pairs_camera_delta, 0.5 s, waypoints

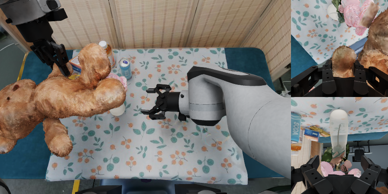R 0 17 729, -87 -1 49, -23 89 -40, 85. L -267 -84 556, 21 76 62, 85 17 -49, 36. Camera 880, -2 -39 -92

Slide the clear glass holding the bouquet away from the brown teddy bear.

R: position x=-48 y=-3 z=+31 rotation rx=+1.7 ry=-2.9 rz=+0.4 grip=-1 | L: position x=-27 y=+2 z=+0 rotation rx=-1.4 ry=+4.5 rz=+11.5 grip=-36
